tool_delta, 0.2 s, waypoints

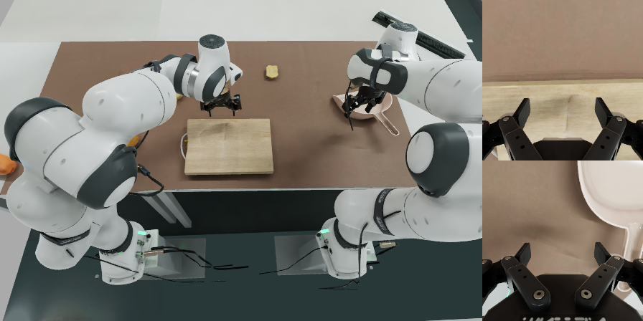R 457 807 587, 1 99 -13, 96 3 29, 88. L -55 835 597, 4 100 2, 100 -4 1, 87. Camera 920, 2 90 43, 100 -2 0

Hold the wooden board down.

R496589498497492502499 L501485520504498499501
